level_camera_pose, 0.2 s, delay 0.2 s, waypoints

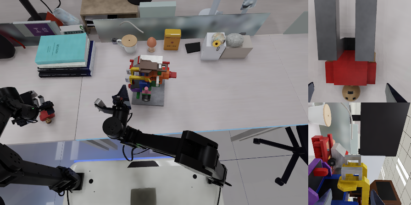R -111 583 302, 8 1 100, 3 -100 1, 43. L -526 741 244, -11 97 21, 89 0 46, 78. Camera 793, 1 92 39, 100 -1 0
R472646325508501600503400501043 L368685311489597521589500546078

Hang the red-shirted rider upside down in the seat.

R472646325507501600503400501044 L367690313487597522589501546078
